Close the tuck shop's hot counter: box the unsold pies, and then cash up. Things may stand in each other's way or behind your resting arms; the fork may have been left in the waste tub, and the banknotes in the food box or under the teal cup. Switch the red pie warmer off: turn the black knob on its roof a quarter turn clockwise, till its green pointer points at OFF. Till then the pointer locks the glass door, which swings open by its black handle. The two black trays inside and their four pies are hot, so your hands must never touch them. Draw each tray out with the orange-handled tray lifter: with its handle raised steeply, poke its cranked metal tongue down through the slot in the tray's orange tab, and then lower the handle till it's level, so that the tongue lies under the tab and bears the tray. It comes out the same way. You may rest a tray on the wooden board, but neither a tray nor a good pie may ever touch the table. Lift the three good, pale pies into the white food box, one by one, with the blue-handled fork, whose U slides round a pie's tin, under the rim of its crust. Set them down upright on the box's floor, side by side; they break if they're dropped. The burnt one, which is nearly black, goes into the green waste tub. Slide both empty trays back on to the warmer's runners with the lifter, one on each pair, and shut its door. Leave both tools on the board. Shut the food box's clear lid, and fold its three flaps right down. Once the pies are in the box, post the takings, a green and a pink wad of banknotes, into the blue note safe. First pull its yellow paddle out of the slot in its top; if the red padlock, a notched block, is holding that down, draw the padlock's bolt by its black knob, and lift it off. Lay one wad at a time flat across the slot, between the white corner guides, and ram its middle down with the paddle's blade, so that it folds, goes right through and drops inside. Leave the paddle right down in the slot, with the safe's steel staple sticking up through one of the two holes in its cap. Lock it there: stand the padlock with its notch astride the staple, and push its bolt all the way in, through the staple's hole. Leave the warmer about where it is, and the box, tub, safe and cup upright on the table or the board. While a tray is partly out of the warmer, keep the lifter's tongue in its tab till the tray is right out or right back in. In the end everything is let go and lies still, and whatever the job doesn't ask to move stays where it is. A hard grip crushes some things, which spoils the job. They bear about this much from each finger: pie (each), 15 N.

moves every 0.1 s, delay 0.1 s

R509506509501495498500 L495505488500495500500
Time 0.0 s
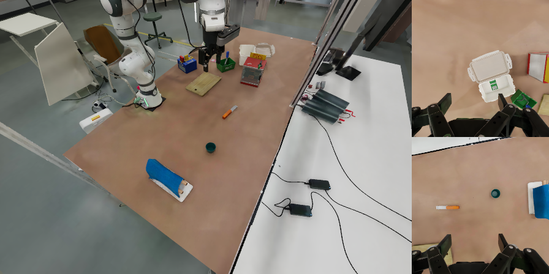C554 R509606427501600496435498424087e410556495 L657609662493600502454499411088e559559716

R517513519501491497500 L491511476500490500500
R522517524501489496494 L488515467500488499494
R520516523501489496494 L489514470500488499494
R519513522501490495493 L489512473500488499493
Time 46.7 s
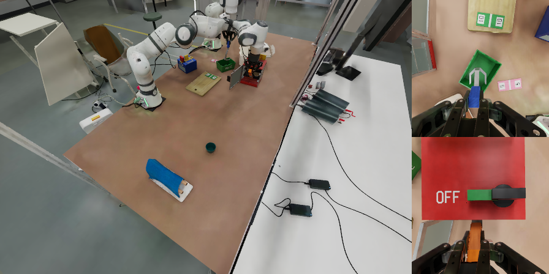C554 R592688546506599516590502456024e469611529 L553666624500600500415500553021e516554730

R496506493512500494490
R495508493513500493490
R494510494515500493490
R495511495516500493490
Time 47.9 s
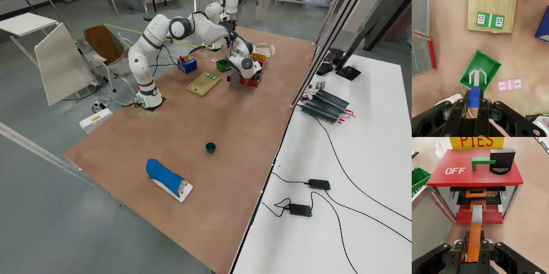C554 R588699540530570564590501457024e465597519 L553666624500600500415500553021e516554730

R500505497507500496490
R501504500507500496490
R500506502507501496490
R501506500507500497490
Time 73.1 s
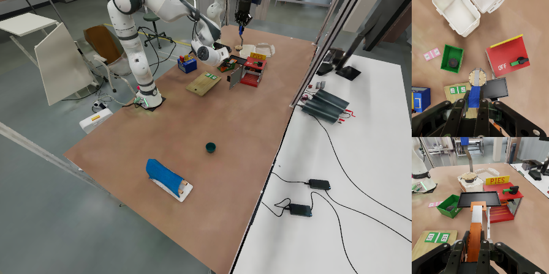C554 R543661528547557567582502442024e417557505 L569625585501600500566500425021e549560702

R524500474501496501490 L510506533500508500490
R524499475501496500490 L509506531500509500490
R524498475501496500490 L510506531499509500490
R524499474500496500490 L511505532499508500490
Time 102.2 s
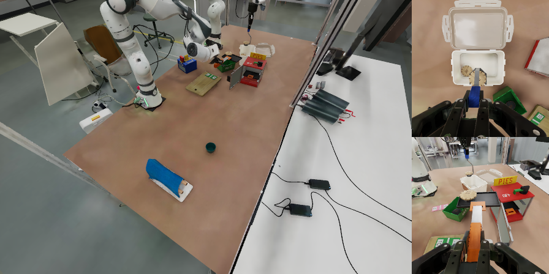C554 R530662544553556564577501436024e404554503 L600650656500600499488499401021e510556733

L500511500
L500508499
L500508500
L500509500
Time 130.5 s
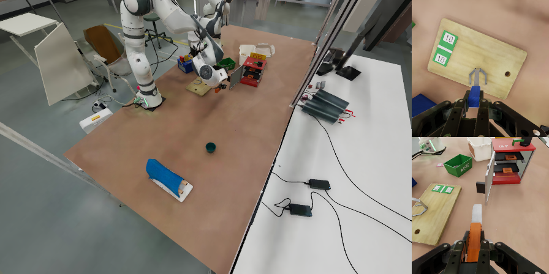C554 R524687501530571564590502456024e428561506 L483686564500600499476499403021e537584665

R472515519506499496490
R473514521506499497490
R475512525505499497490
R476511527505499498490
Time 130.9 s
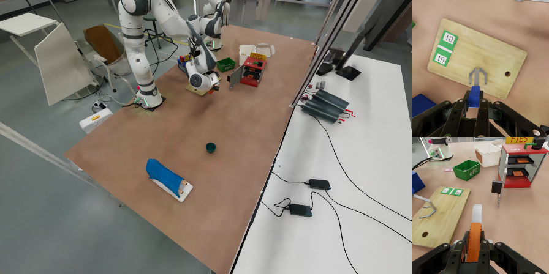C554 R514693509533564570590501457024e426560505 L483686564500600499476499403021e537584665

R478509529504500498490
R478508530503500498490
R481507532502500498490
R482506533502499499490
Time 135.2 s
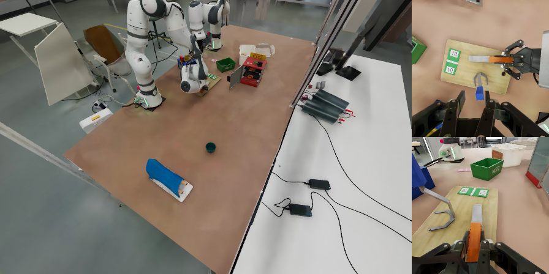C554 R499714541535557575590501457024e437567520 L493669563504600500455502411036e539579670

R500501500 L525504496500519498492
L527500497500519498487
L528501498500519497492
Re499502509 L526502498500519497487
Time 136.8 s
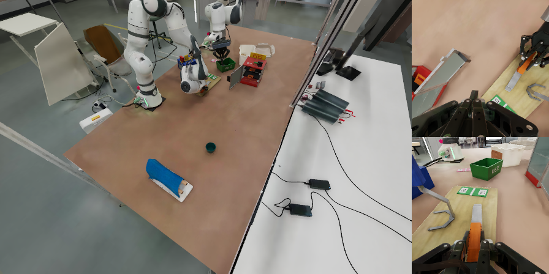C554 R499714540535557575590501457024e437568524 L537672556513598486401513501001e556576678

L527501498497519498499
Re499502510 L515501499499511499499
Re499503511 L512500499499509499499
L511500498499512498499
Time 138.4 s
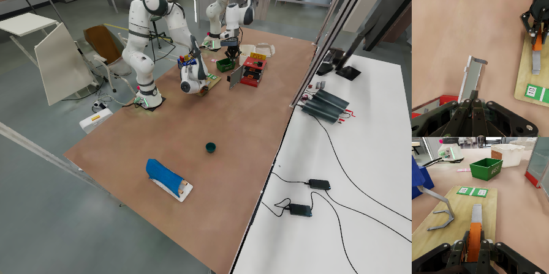C554 R499714541535557575590501457024e437570529 L556672554509596475411519542001e566575684

L498499499
hold
hold
hold
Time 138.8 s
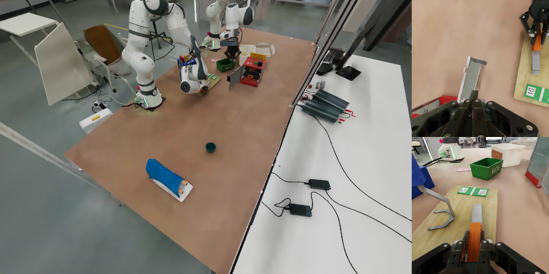C554 R499714541535557575590501457024e437570531 L555672553509596475411519542001e566576684

hold
R500500500500500500526 L500514500
R500500500500500500526 L500528499
R500500500500500500526 L503534491
R500501500499500500518 L508528483
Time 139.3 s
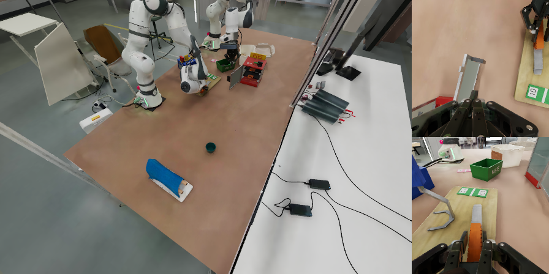C554 R499714541535556575590501457040e437570531 L555681553508597475411518543001e567579681

R500501500499500500509e498503510 L516512478
Re498504512 L518505477
R498485499 L519500482
R498470496 L517499486
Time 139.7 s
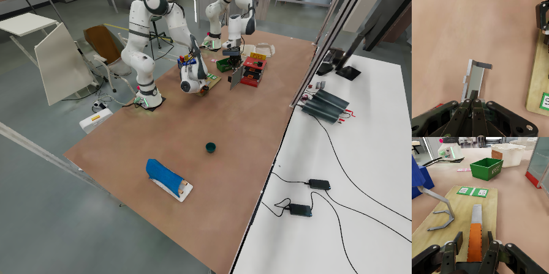C554 R499714541535557574590501457050e434568530 L562685544509596475411519542001e569586676

R498457493 L515500489
R497472496 L510499492
R497477500496502503500 L513500493
R497474503491503506500 L517500493
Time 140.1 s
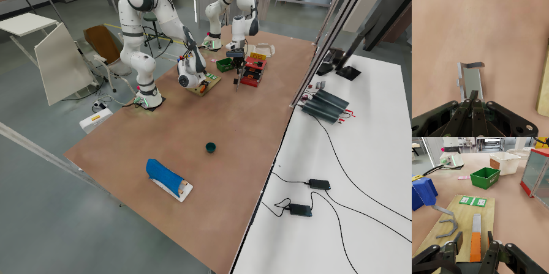C554 R499701539536558573590501456050e419559511 L567685541509596475411519542001e571590673

R498465505491504506500 L520499492
R498464501489506506500e453499408 L522500494
R496471503485506509500 L524500496
R497469511482506511500 L530499500
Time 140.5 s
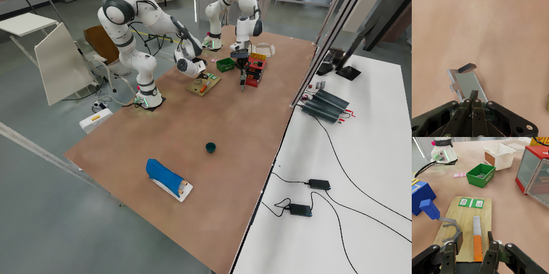C554 R499687540535572560586501449050e402556487 L576685538509596475411519542001e573593672

R497468509482507512500 L531499503
R496464506481510512500e450494530 L528499508
R495459509480512513500e447496535 L526499510
R489464515479515515500e452498539 L524500515
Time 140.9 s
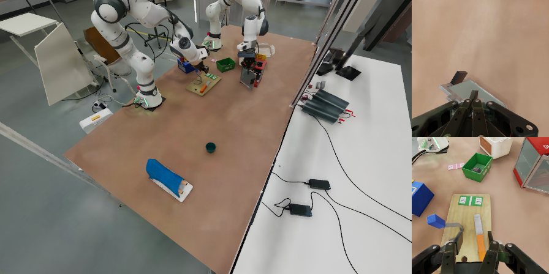C554 R499677544529583547582503443050e391555491 L589685540509596475411519542001e576593674

R486469516478519516500e460499541 L523499518
R482476520480522516500e469501537 L516498517
R479482524483524515500e477501532 L509498513
R477491527487525512493e485501526 L504499510
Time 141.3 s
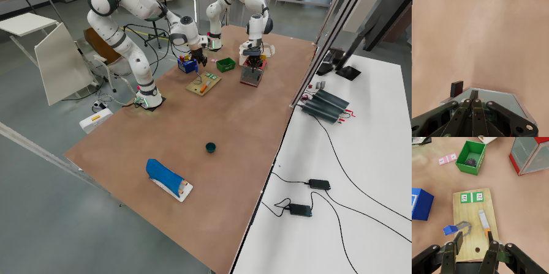C554 R495668551521594525567505426050e381555501 L597685546509596475411519542001e579592679

R477496529491523510493e492501521 L505499510
R479500528494520508493 L504499507
R482500526496519508500 L503500506
R483500527496518507500 L502501506
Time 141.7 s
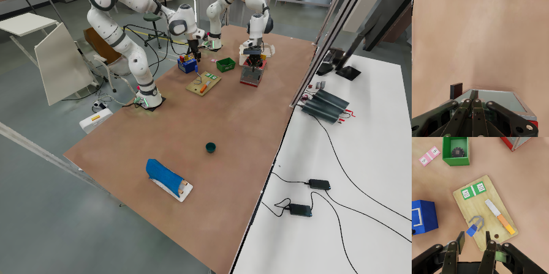C554 R486667563514598511540505409040e378555508 L597685547508596474411519542001e580590680

R482501528496518507500 L502501506
R481502527497518506500 L502501506
R481502527497519506500 L502501506
R481503528498519505495 L502501506
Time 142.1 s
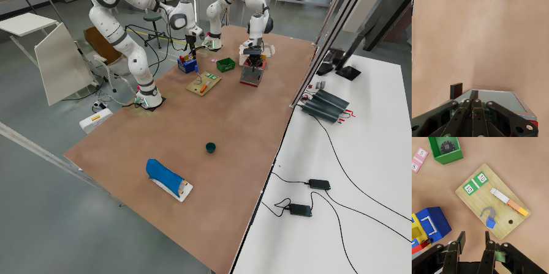C554 R479668573508600505517504402040e380555512 L597685547508596474411519542001e580590680

R480503528498519505495 L502501506
R480505528498519504495 L502501506
R480505529499519504500 L502501506
R480506530499519503500 L502501506
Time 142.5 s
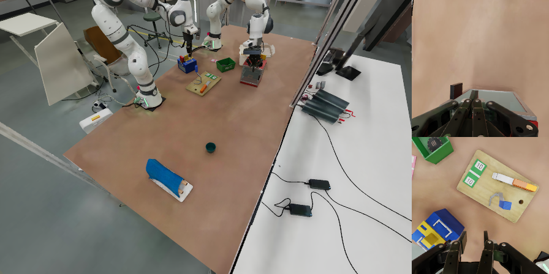C554 R470670587502600501485501401034e384555516 L597685547508596474411519542001e580590680

R479507528499520502500 L502501506
R479508528499519501500 L502501506
R480509527500519500500 L502501506
R481509527500519500500 L502501506
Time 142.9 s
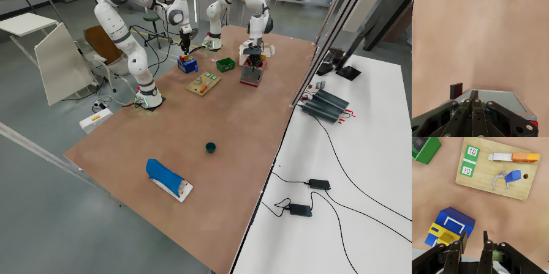C554 R462673598500600501457501410034e387555519 L597685547508596474411519542001e580590680

R480510527500519500500 L502501506
R488505517500511500500 L502501506
R490505515500509500500 L502501506
R491505514500512500500 L502501506
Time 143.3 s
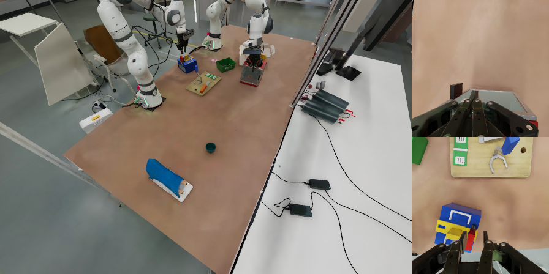C554 R456675606500600501440501420034e390555521 L597685547508596474411519542001e580590680

R486506519499512500500 L502501506
R493504510499506500500 L502501506
R496502507500505500500 L502501506
R495503507500506501500 L502501506
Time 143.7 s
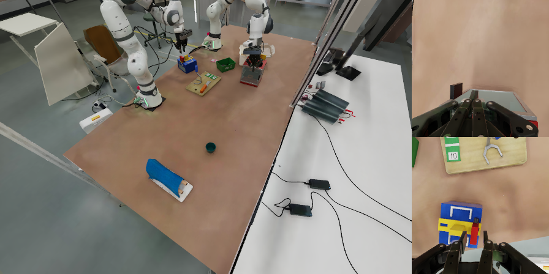C554 R453677611500600500431500428034e393555522 L597685547508596474411519542001e580590680

R492503510500506500500 L502501506
R495503508500505500500 L502501506
R497503506500504500500 L502501506
R496503505500504500500 L502501506
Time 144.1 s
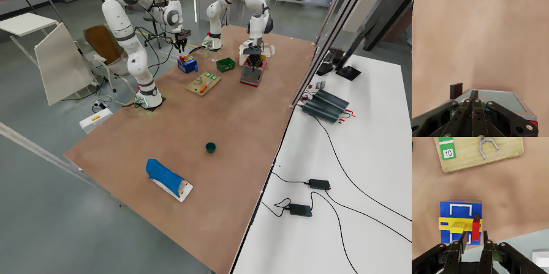C554 R450678615500600501425500433034e395555523 L597685547508596474411519542001e580590680

R496502506500504500500 L502501506
R496502506500504500500 L502501506
R497502504 L502501506
R499501502 L502501506
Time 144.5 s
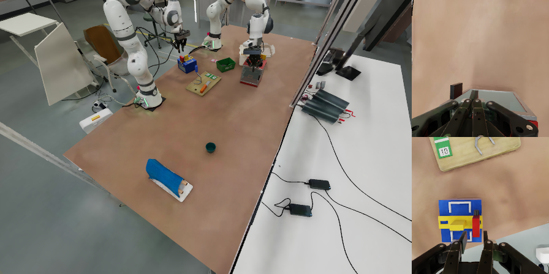C554 R449679617500600501422501437034e397556523 L597685547508596474411519542001e580590680

L502501506
L502501506
L502501506
L502501506
L502501506
L502501506
L502501506
L502501506
L502501506
L502501506
R506507494 L498490496
R511514488 L494479487
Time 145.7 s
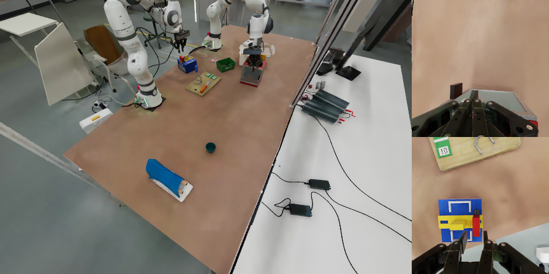C554 R449679616500600500422500437034e398556524 L597684547509596474411519542001e579590679

R511515488 L492477483
R509513491 L493475492501499500499
R508511492 L499473501
R510514489 L501462505
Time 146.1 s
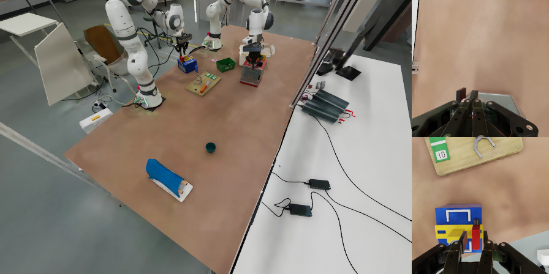C554 R453685612500600500422500437034e401556524 L595674543510596475411520541001e576589678

R507510493 L497473504
R503510497 L489492514502494502514
R501512500 L483504525502489503505
R501517499 L481499532502488502500
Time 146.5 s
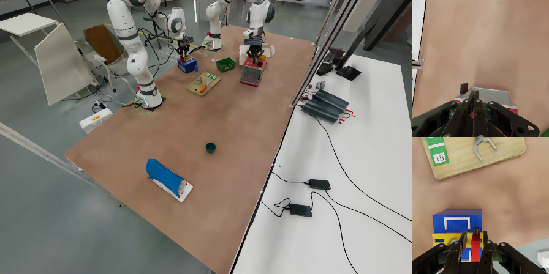C554 R455689610500600500422500437034e405556524 L592668548509597478407517534012e574583682

R502516500 L480494533501488502500
R502513499 L480498532501488503506
R500512500 L481502531501488503505
R500510500 L481500531501488503509
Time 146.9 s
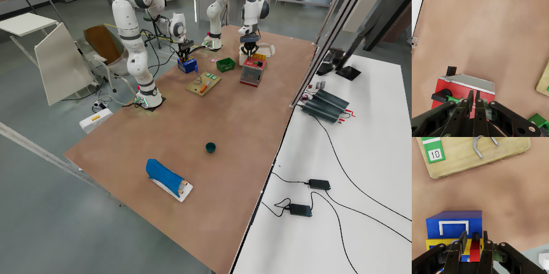C554 R455695609500600500422500437034e411558524 L585667561510598482402513517012e569574690

R501508501 L480498532501488503505
R501506500 L481499531501488502505
R500503500 L481500532501487502506
R501501500 L480500531501487503505
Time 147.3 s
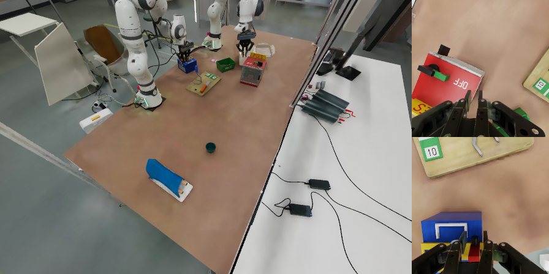C554 R455698609500600500422500437034e414558525 L577667574510599486400510499018e561565698

L481499531501488503505
R500499500500500500466 L482499531502488503505
R500499500500500500466 L480500532502488503505
R500499500500500500469 L481500531501488502500
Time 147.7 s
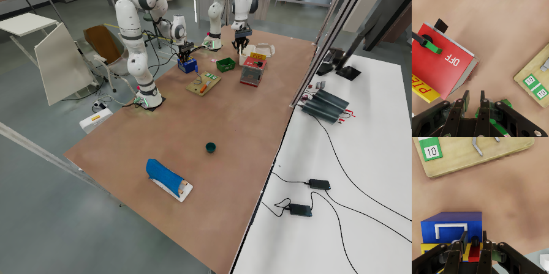C554 R455698609500600500422500437022e415558525 L570667586508599491402506482028e549559705

R500499500500500500478 L482499531501487502506
R500499500500500500486 L481499531501487502506
R500499500500500500486 L481499530501488503500
R500500500500500500486 L482499531501488502505
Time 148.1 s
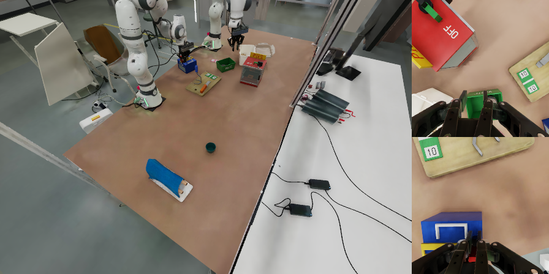C554 R455698609500600500422500437013e415558525 L563666599507600494407504464034e533555711

L481500532501488503505
L482499531501488503500
L482499530501488503506
L481499530501487503506
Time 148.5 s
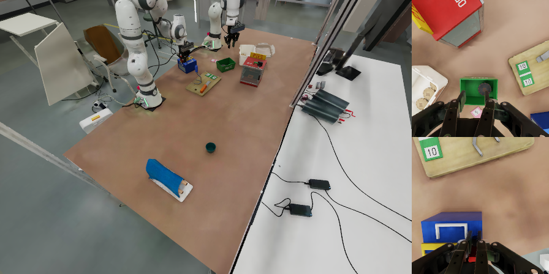C554 R455698609500600500422500437013e415558525 L556666612504600497414502448041e515556719

L481499530501487502500
L481499531501488502505
L481499531501488503505
L482499529501488503500
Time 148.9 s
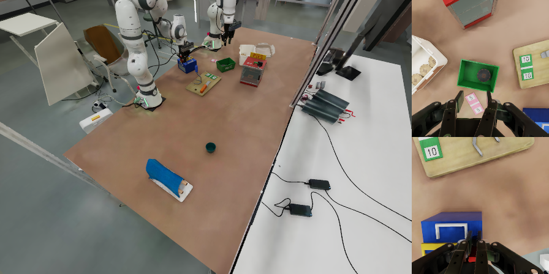C554 R455698609500600500422500437013e415558525 L548667624500600501425501434050e503558728

L482499529501487503506
L480499530501487503506
L481498530500488502500
L481499530500488502505
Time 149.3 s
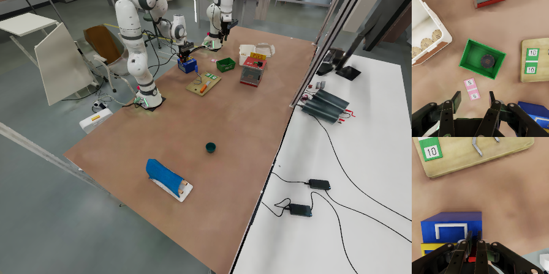C554 R455698609500600500422500437013e415558525 L541667637497600503439501421057e493563738

L480501530501487503505
L481502530501488503500
L484510525500489502500
L484519523500490502500
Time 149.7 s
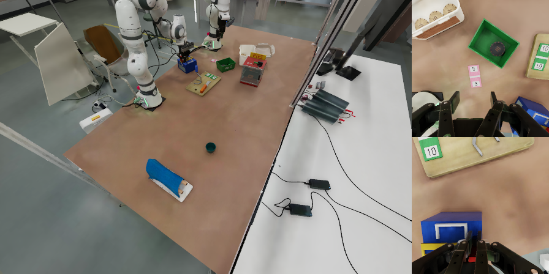C554 R455698609500600501422500437013e415558525 L534668649493600505453501412062e486569748

L486523520500491502500
L492527511499495501505
L495531504499498500505
L497536501499498501500
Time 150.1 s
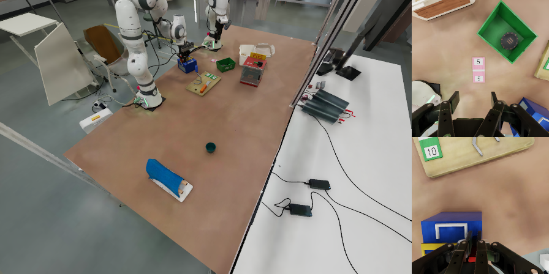C554 R455698609500600501422500437013e415558525 L530679656492600505461502408067e485571752

L499536499
L501534498e507489478
L501532498e506490476
L501520497
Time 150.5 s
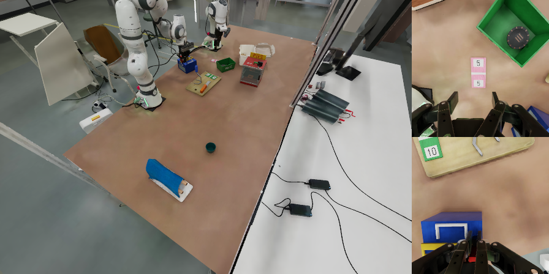C554 R455698609500600501422500437013e415558525 L530694656490599505462501408067e489567745

L500516497
L500515498
L500517499
L502514498
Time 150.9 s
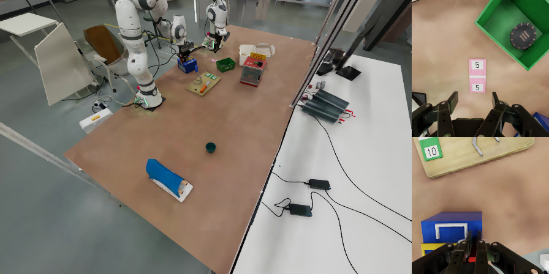C554 R455698609500600501422500437013e415558525 L530700656490599505462501408067e491564738

L501510498
L501509498e500499490
L501507498e499500492
L501507498
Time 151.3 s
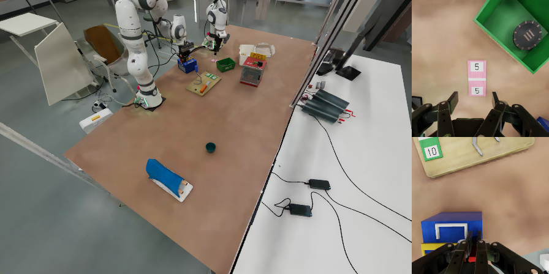C554 R455698609500600501422500437013e415558525 L530704656490599505462501408067e494562733

L500507498
L501507499
L502504499
L501501499
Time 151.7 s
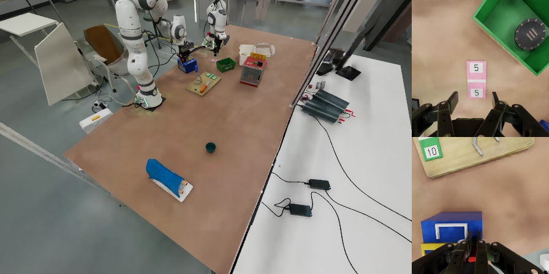C554 R455698609500600501422500437013e415558525 L530706656490599505462501408067e495562731

hold
hold
hold
hold
hold
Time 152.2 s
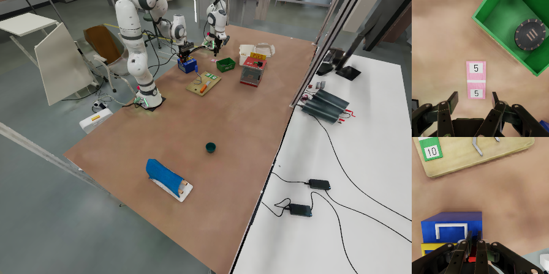C554 R455698609500600501422500437013e415558525 L530706655490599504462500408067e495561730

hold
R503500497 L501513501
R505500494 L501525501
R507500491 L501533500
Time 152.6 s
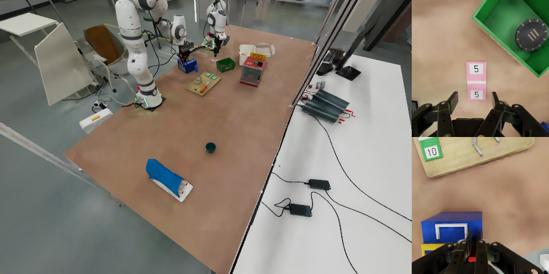C554 R456698609500600501422500437013e415558525 L530711656491600505462501408067e501560725

R507499490 L502530498
R507499490 L501523498
R507499491 L500517497e515503471
R504500494 L500511498e490506484
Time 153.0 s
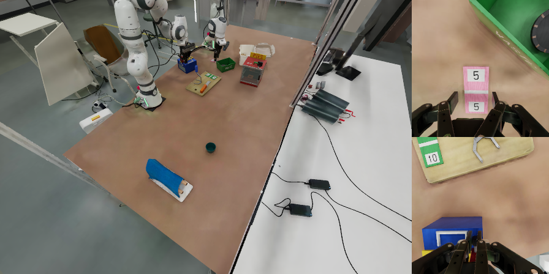C554 R458698606499600500422500437013e414558524 L531720656490599504462500407067e515557710

R502500497 L498507499
R501499498 L498503499
R501499498 L500501498
R501499498500500499518 L500501498
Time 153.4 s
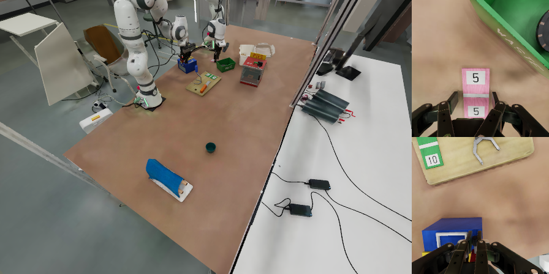C554 R458698605499600501422500437013e413558524 L531722656491599504462501408067e512559706

R501499498500500499518 L498501498
R501499498500500500518 L499501499
R500500500500500500510 L500501499e491503499
R495494506 L500501498e491503499
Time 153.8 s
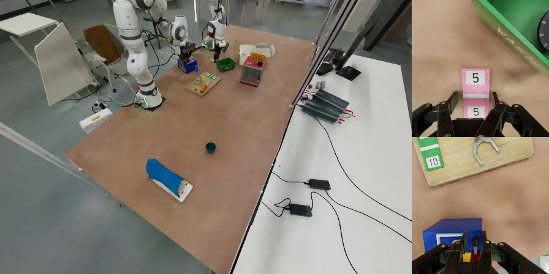C554 R459698605500600500422500437031e412558524 L530723656491599504462500407067e511559706

R490487512 L500500498
R485488517
R486494515
R488501513
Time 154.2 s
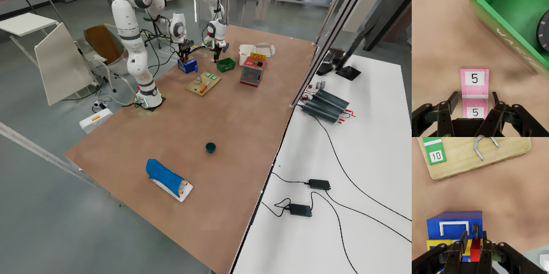C554 R454694611501600500422501437031e410557524 L530723656490599504462500407067e510559706

R495501507
R496500507
R495500506
R493500508 Le492502501
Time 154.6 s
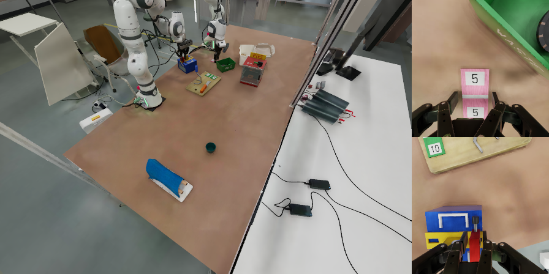C554 R452694613500600501422501437031e412558525 L530723656490599504462500407067e509559706

R495500507 Le491502501
R495500506
R495501506
R495501506
